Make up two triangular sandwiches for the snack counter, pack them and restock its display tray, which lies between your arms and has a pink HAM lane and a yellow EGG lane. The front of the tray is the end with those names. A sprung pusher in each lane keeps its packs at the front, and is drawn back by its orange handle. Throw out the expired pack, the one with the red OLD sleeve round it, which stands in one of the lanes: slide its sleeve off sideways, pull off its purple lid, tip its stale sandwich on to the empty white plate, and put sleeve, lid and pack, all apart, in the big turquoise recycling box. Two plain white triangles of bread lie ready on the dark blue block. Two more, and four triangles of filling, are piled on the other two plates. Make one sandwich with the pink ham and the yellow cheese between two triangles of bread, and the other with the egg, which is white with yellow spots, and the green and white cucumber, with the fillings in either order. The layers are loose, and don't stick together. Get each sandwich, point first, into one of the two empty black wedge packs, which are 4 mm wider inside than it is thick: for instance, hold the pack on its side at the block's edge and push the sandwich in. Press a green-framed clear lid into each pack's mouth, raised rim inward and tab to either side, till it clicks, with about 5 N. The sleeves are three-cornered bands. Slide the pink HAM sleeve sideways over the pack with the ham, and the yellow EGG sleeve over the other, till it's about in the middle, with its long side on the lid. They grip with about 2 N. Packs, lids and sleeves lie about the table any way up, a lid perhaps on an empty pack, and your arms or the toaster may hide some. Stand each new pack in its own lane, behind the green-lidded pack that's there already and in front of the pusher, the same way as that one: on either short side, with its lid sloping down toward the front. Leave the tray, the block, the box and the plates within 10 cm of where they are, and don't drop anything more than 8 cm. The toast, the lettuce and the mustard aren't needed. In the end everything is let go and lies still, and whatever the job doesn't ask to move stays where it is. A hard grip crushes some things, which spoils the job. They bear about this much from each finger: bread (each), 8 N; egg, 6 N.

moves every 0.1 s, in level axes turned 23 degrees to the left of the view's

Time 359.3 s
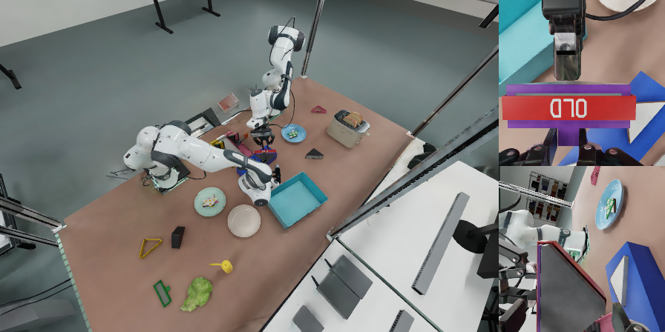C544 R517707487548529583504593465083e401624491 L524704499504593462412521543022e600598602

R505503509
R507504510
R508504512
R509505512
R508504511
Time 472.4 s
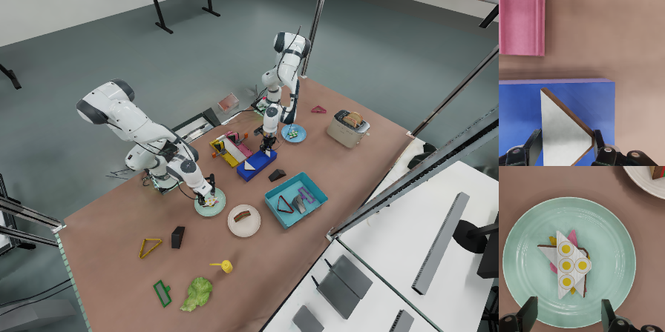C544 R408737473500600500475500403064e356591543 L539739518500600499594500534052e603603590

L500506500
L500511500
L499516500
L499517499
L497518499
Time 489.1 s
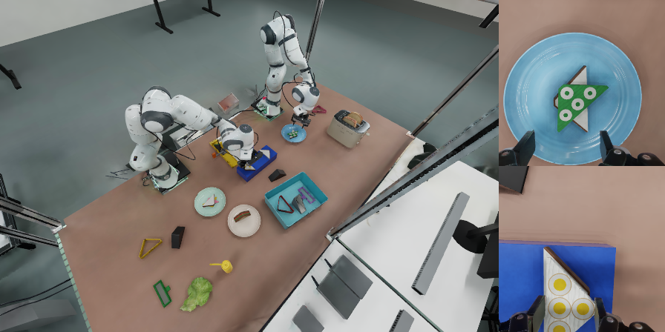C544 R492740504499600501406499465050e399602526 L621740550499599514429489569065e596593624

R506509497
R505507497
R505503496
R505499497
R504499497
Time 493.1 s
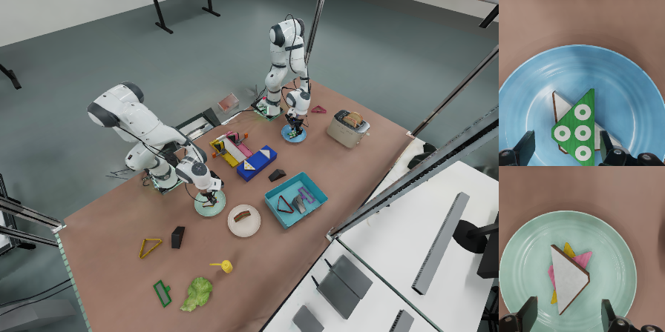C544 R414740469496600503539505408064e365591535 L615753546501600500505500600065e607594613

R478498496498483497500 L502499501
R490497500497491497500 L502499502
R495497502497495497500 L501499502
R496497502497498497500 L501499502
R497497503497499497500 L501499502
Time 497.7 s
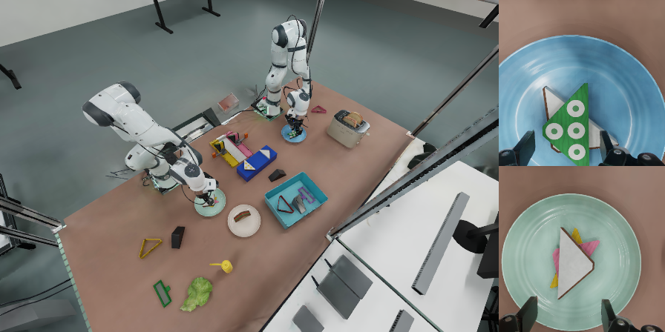C544 R410740469499600501550501413064e361591537 L617755548503600500506499600065e610594610

L494511494499498503500
L494510495500498503500
L494510495500499503500
L494509495
L494508496
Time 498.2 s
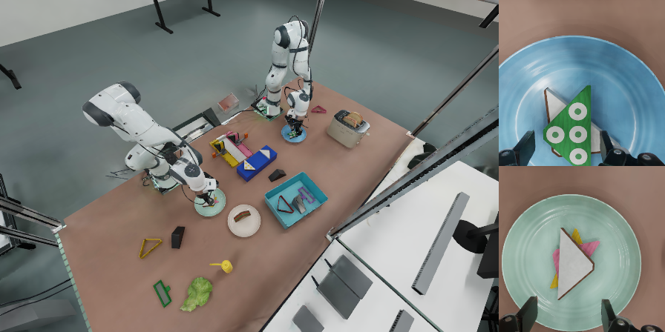C544 R410740469499600501550501413064e361591537 L617757547502600500505500600065e612595608

L496505496
L497502497
L499500499
L501498500
L502498502
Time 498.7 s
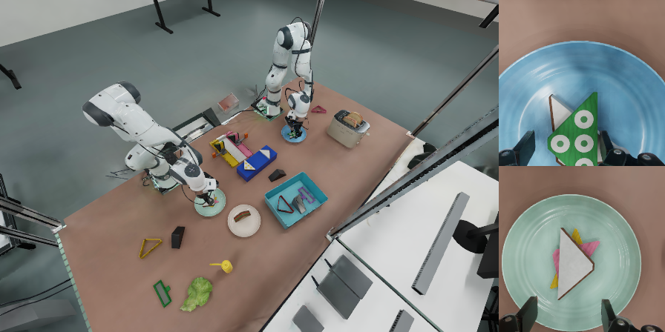C544 R410740469499600501550501413064e362591537 L615759546499600500505500600065e615596605

L502498502
L502498502
L502498502
L502498502
L502498502
L502498502
L502497502
L503497502
L503497503
L503497503
L502498504
L501499504
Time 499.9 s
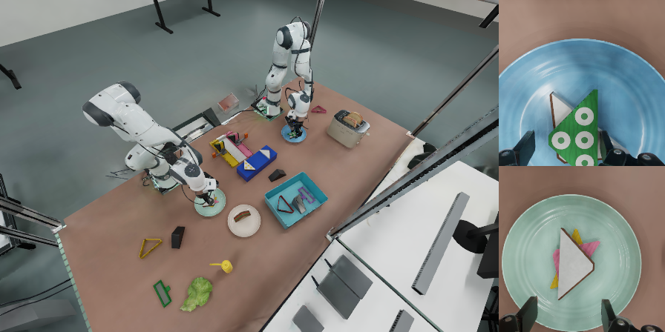C544 R410740469499600501550501413064e362591537 L616758546500600500505500600065e614596606

L501500503
L500500503
hold
hold
hold
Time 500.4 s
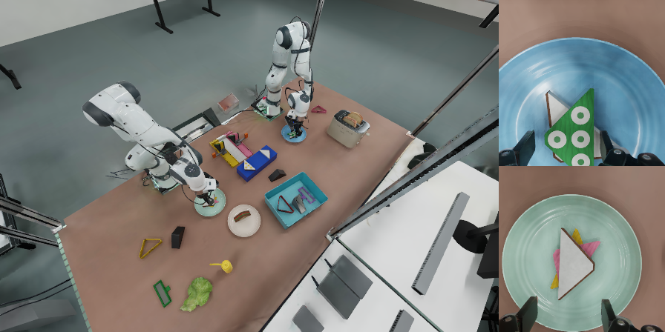C544 R410740469499600501550501413064e362591537 L616758547501600500504500600065e614596606

hold
hold
hold
hold
hold
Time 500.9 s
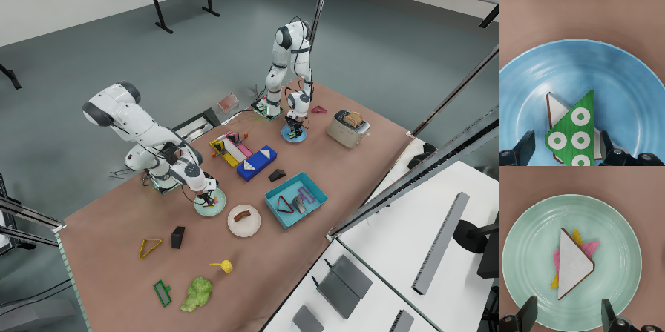C544 R410740469499600501550501413064e361591537 L616758547500600500504500600065e613596607

hold
L501500500500500500485
L501500500500500500485
L501500500500500500485
hold
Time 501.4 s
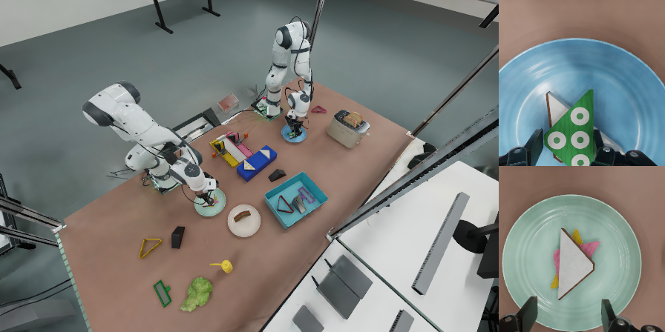C544 R410740469499600501550501413064e361591537 L616758547500600500505500600050e613596607

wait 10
L499497499
L499495499
L499491499
L500488500
L501488500
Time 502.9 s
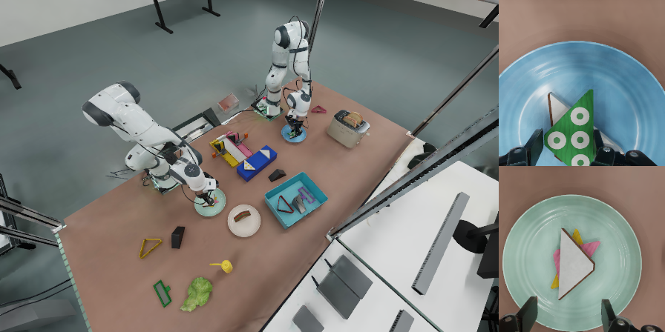C544 R410740469499600501550501413064e361591537 L616757547499600500504500600050e612595608

L501489500
L501493500
L499496500
L498498500
L497499500
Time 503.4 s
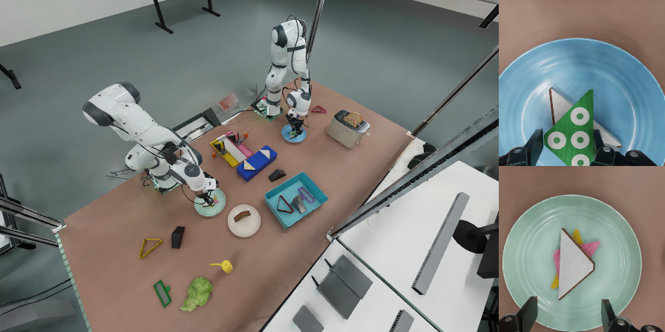C544 R410740469499600501550501413064e361591537 L617755547500600500504500600050e609594611

L497499500
L497498500
L497498500
L498498499
hold
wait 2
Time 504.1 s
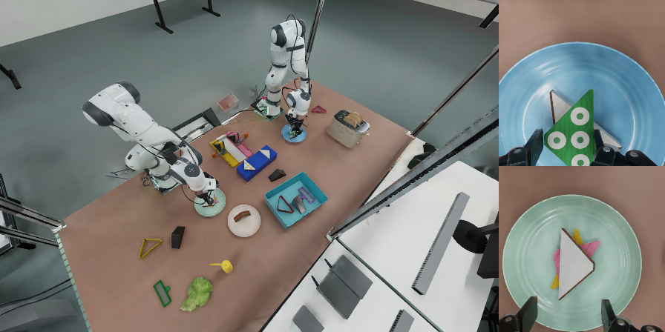C544 R410740469499600501550501413064e361591537 L616754547500600500505500600050e608594611

hold
hold
L491496497
L482491494
L462480486
L445469477
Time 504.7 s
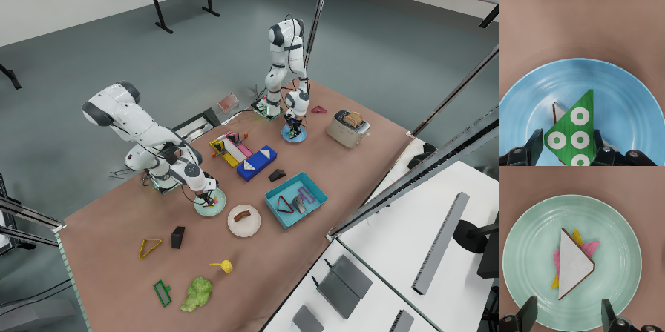C544 R410740469499600501550501413064e361591537 L610752546499600501505499600050e605594614

L431460470
L423454466
L420455465499502499500
L419459464499505501500
L417466462500513503500
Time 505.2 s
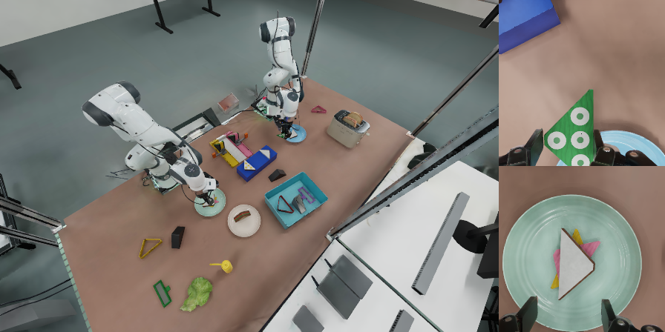C544 R410740469499600501550501413064e361591537 L581736535501600500511500599050e595594623

L416473461501519505500
L415479459502525506500
L411486457504529507500
L408492456505531508500
L405496454505533508500
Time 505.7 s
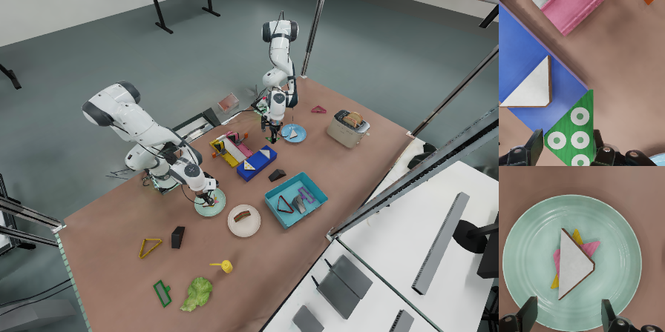C544 R410740469499600501550501413064e361591537 L550725525499600499546501589050e597595614

L404501452505534508500
L403506452504534507500
L405514451503535505500
L407522449502535503500
L415533449501533500500
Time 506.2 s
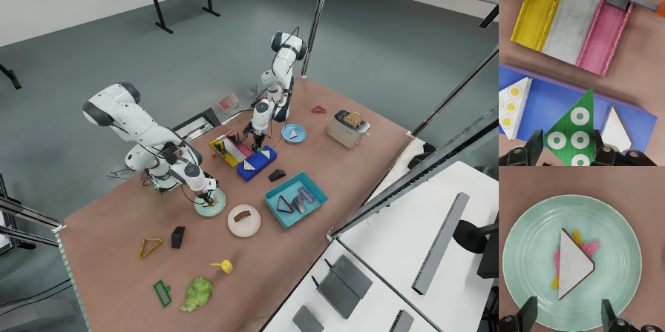C544 R410740469499600501550501413064e361591537 L518722516497600500578502563050e599603590

L421542450500530498500
L440543455500523498500
L456542460500516498500
L478533466500509499500
L494525470500504499500
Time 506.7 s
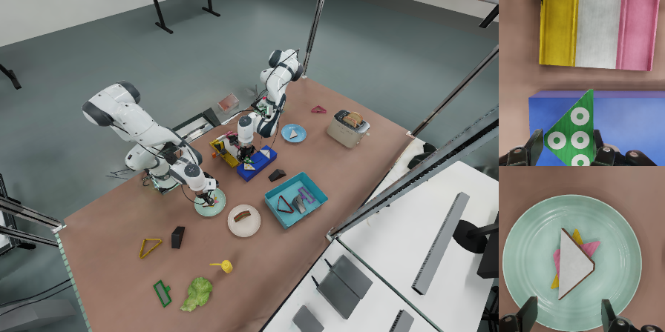C544 R410740469499600501550501413064e361591537 L494731508500600500593500536050e587621572

L503518474
L507515476
L507515479
L507517480
L505518485
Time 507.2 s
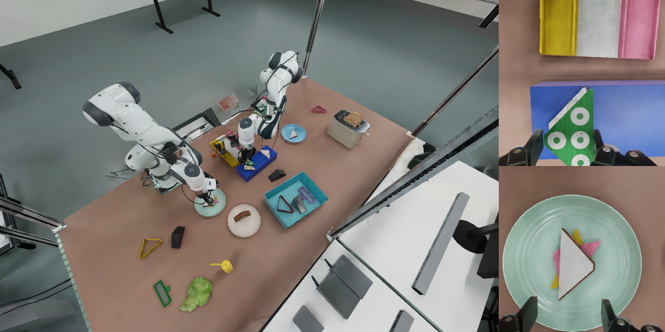C544 R410740469499600501550501413064e361591537 L495732504501600498594500535050e586623570

L502516491
L500512496
L499506499
hold
L500496502
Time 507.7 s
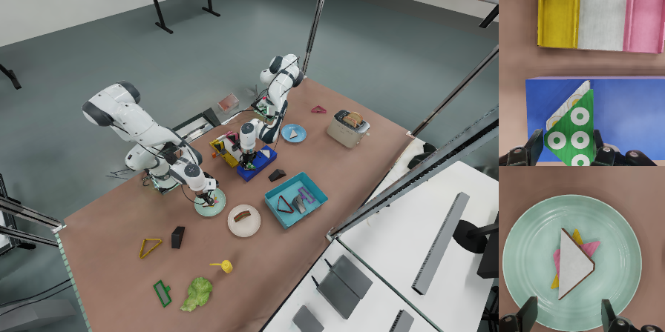C544 R410740469499600501550501413064e361591537 L495737501501600500593499535050e586627567

L500494503
L501495503
L503497502
L504498501
L504499502
L504499502
L503499502
L503499502
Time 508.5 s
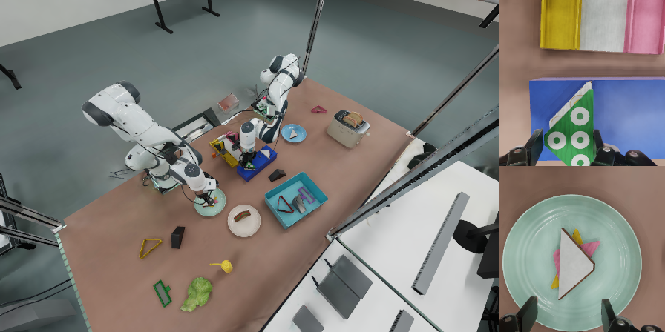C544 R410740469499600501550501413064e361591537 L494735502500600500594500535050e586627567

L503499502
L503500502
L502500501
hold
hold
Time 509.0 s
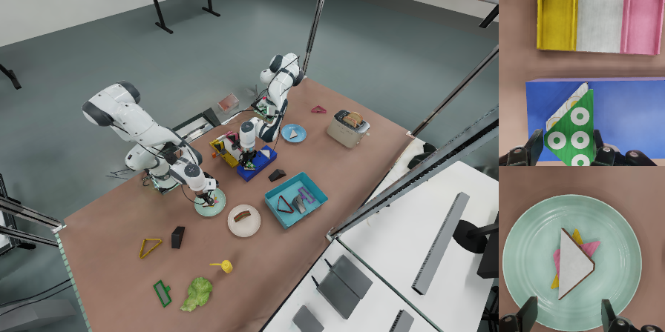C544 R410740469499600501550501413064e361591537 L495735502501600500594500535050e586626568

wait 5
L498504499
L499507499
L499512498
L498516498
L497516498
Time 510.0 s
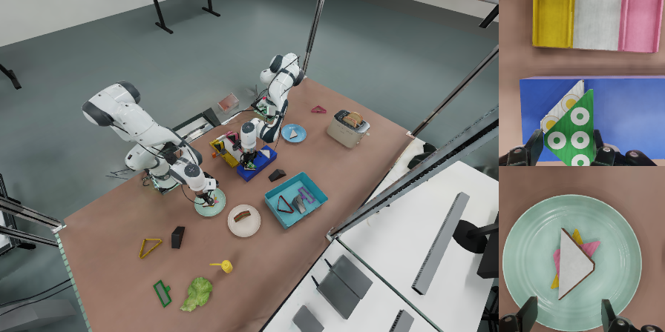C544 R410740469499600501550501413064e361591537 L497737502501600500594499535050e586626567

L495516498
L493513498
L492511497
L491509497
L491508497
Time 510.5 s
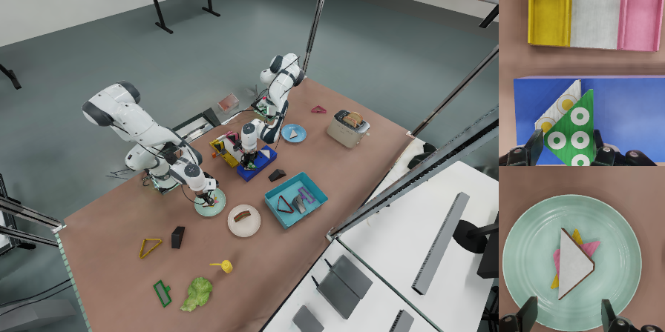C544 R410740469499600501550501413064e361591537 L497739502501600500594499535050e586626567

L491508497
L491508497
L492507498
L493505497
L495502497
L497500496
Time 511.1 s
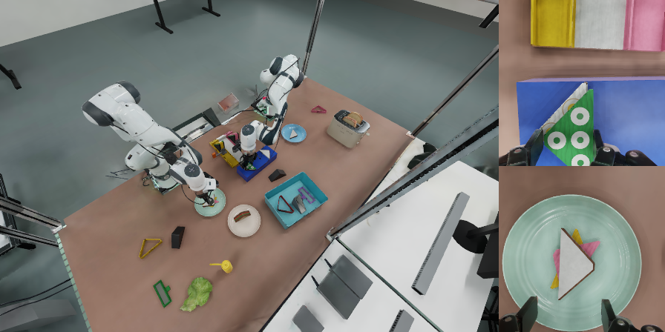C544 R410740469499600501550501413064e361591537 L495741502500600500594500534050e586628566

L499499498
hold
L501498501
L501499501
L502499502
L502499502
